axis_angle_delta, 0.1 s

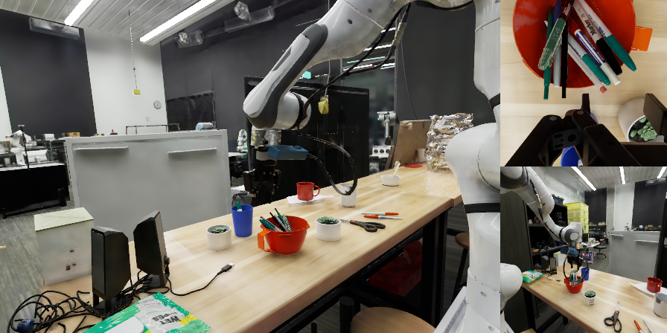R 527 42 144, 4 10 -99, -2 99 10, 57. Camera -23 545 351, 76 -64 -13, -65 -76 -5

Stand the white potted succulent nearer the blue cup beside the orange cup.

position: 3.5 2.8 -0.4; rotation: -0.19 0.12 0.97 10.5; gripper: 6.4
